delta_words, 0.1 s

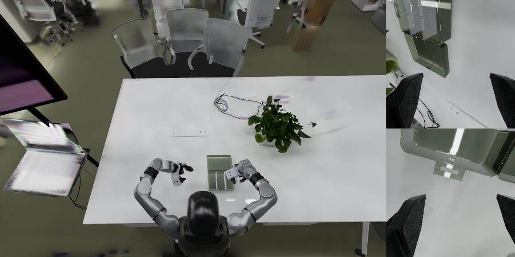R 249 1098 387, -2 100 6, -29 -7 96, 68. L -51 1034 387, 60 79 13, -79 61 0, 66. Camera 1192, -1 83 55, 100 2 0

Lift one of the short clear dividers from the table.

R right 25 up 1 near 4 tipnear 1 cw 12 tipleft 1 open 1 L right 0 open 1
